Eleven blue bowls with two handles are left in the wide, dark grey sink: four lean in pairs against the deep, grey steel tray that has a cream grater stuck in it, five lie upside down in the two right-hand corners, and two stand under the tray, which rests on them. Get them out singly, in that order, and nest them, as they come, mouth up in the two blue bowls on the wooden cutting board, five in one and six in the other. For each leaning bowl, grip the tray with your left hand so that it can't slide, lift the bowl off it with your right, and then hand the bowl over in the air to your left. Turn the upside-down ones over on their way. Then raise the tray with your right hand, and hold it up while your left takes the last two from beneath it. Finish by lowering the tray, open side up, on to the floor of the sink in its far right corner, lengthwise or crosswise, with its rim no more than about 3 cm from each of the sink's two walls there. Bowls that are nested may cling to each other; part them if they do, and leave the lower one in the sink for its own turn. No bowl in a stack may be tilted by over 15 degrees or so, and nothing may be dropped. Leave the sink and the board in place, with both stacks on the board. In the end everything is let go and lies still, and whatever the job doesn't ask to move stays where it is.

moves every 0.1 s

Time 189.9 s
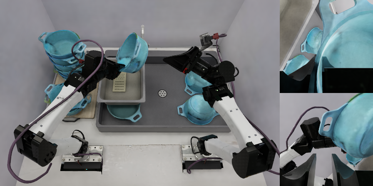C560 R524630364414473543512572568023 L478667384533551579530415543010

R514545519490508484500 L462510483501496511492
R515544519491508484500 L462510482501496511492
R515543518492507483500 L463512480501496512492
R518544518493508481500 L458516477500496514492
R516537515493507484500 L465514481500496511492
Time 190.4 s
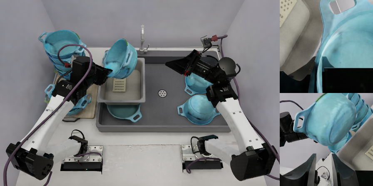C560 R527638366413488548526571565023 L465668378521553582538418543010

R517539514493506484500 L464513481500496511492
R518543514493506483500 L464514480499496512492
R520547515493506481500 L459517477498495514492
R517542513493506484500 L466515480498496512492
R518544513493505483500 L467515480498496512492
